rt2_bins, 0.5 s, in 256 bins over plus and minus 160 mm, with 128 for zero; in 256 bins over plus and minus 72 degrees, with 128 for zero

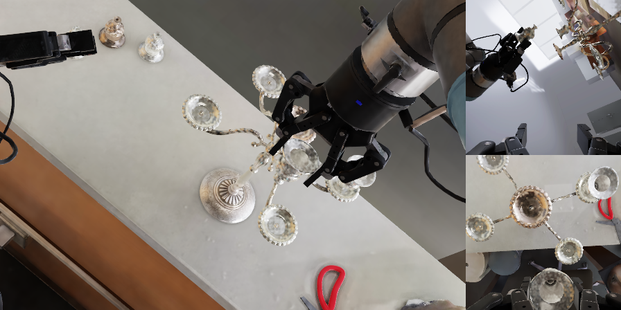R 326 -232 330, -16 7 -98, -49 -87 2, 51. L 410 40 302, 38 -88 27, 55 -2 -83, 63. Camera 0 -1 847, 50 -25 -83, 15 -92 36

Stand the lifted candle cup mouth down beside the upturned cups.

0 175 213 133 143 166 133 225 128 128 128 128 128 128 74
